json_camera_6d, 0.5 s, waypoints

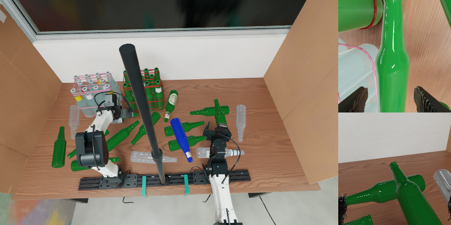R 265 73 927, 24 -79 57, 97 19 -15, 92. L -310 17 1049, -7 8 99, 13 99 -7, 48. Camera 1008, -1 -55 -84
{"right": {"position": [0.265, 0.073, 0.927], "rotation": [-0.008, -0.590, -0.808, 0.971, 0.189, -0.147], "gripper": 0.092}, "left": {"position": [-0.310, 0.017, 1.049], "rotation": [0.989, -0.124, 0.077, 0.129, 0.989, -0.068], "gripper": 0.048}}

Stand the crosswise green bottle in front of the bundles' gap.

{"right": {"position": [0.265, 0.073, 0.927], "rotation": [-0.008, -0.589, -0.808, 0.971, 0.189, -0.147], "gripper": 0.092}, "left": {"position": [-0.333, 0.039, 1.072], "rotation": [0.982, -0.123, 0.144, 0.133, 0.990, -0.057], "gripper": 0.074}}
